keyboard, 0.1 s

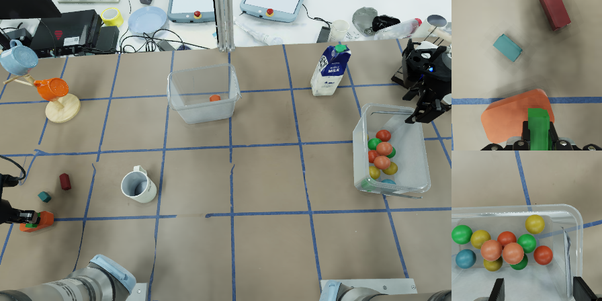R 457 578 370, 0 100 0, 20 0 98, 71. L -618 722 112, 0 100 0, 100 0 1, 19. Camera 795, -5 91 41, 100 5 0

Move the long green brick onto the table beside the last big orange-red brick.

R> x1 L> d18 f2 w5 e6 x19
